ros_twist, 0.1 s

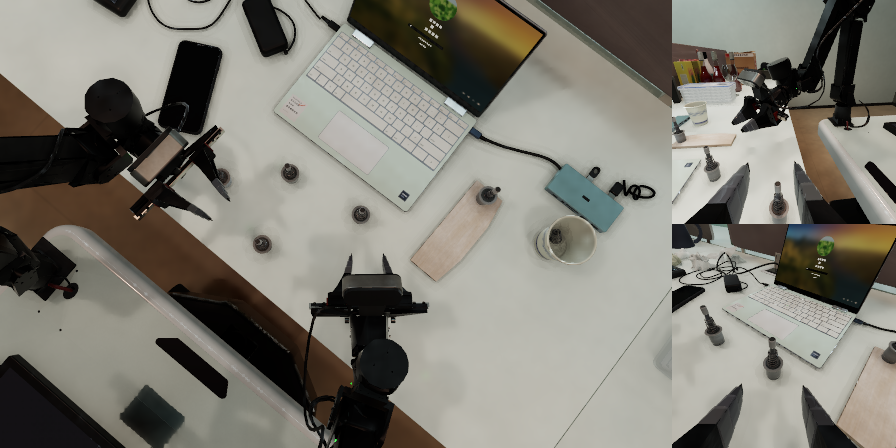R 356 -125 102, 74 59 -33, 63 -78 0, 46. L 278 94 169, -6 -100 0, -100 6 0, 34. Camera 294 -110 889, 10 7 -99, 62 -78 0

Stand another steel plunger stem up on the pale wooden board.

right_twist: {linear: {x: -0.100, y: 0.099, z: 0.002}, angular: {x: 0.00, y: 0.00, z: 0.00}}
right_gripper: {position: 0.047}
left_twist: {linear: {x: 0.000, y: 0.000, z: 0.000}, angular: {x: 0.00, y: 0.00, z: 0.00}}
left_gripper: {position: 0.035}
